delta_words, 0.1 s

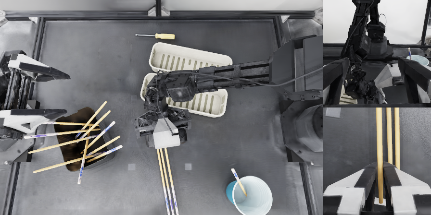R 11 662 85, 9 85 -52, -98 0 -18, 4. L -172 357 131, 100 -4 2, 2 -2 -100, 57. Camera 691, 0 96 28, 100 0 0

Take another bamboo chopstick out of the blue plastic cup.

R left 2 near 11 ccw 1 close 4 L right 0 tipaway 0
